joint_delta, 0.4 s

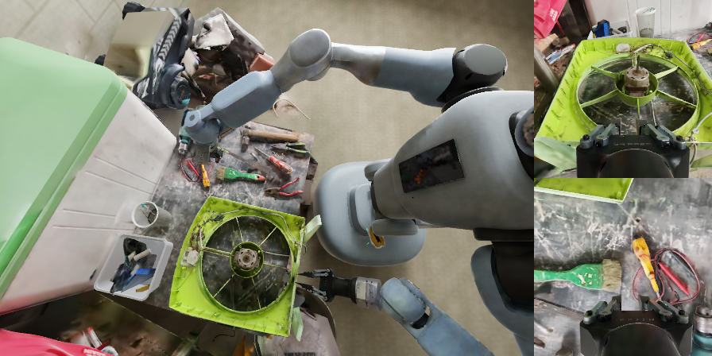R joints -155 -73 101 41 23 -27 -60, 684 -176 69, 13 0 -99, 99 -10 13, 26. L joints 124 -16 -44 -141 -57 12 -40, 355 272 154, 80 -7 -60, -22 -96 -18, 24. Camera 456 142 928, 0 -27 -96, -100 1 0

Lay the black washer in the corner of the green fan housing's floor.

R508497460453572432444499 L500500500500500500500499
